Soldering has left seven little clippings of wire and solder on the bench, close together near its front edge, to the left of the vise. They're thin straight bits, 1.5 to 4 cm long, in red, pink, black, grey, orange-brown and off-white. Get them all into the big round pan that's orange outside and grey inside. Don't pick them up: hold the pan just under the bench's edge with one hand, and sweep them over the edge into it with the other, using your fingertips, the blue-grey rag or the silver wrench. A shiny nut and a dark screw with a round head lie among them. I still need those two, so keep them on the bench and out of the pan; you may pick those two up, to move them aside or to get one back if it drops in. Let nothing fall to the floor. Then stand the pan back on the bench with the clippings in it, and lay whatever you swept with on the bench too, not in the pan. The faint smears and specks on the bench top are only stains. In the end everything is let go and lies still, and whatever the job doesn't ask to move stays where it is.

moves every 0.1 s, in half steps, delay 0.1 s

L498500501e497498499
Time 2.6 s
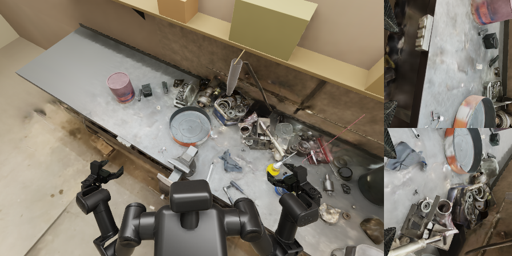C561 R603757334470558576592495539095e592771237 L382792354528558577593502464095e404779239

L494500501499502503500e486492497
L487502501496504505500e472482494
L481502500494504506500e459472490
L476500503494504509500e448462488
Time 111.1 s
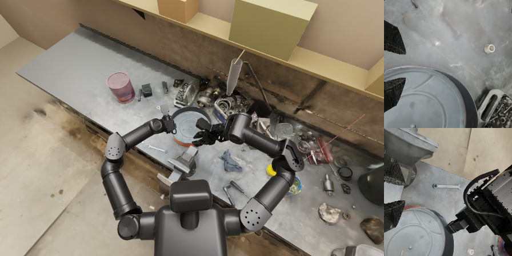C561 R497760373441578520532500595025e599712320 L456796416490590543598500521038e408713328

hold
hold
hold
hold
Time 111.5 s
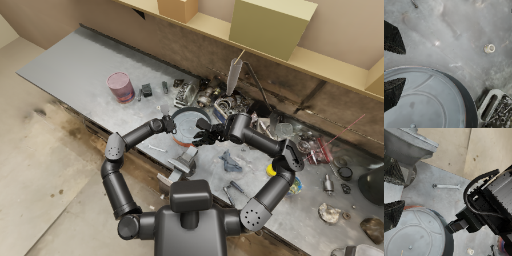C561 R497760373441578520532500595025e599712320 L456796416490590543598500521038e408713328

hold
hold
hold
hold
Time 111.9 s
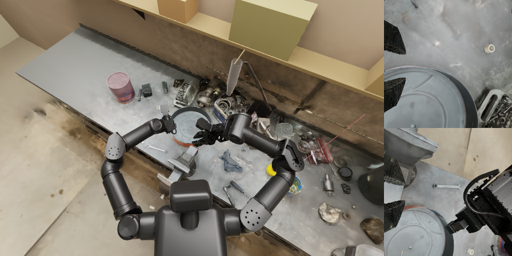C561 R497760373441578520532500595025e599712320 L456796416490590543598500521038e408713328

done
